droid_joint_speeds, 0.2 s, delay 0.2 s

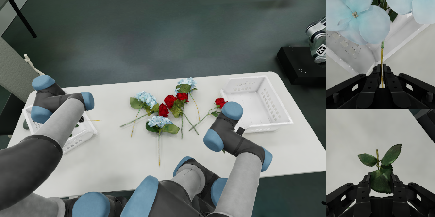R joints -222 -121 148 -117 -90 92, 257 -303 117, -1 0 -100, -72 69 1, 30. L joints -175 -87 118 -119 -98 -75, 441 388 157, -2 -15 -99, 99 -16 1, 4. Camera -99 -19 976, 57 -4 -82, -9 -100 -2

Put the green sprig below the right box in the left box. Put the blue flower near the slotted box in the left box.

[1.00, 0.39, -0.34, -0.06, 0.00, 1.15, 1.00, 0.04, 0.25, 0.11, -0.37, -0.02, 0.00, 1.00]
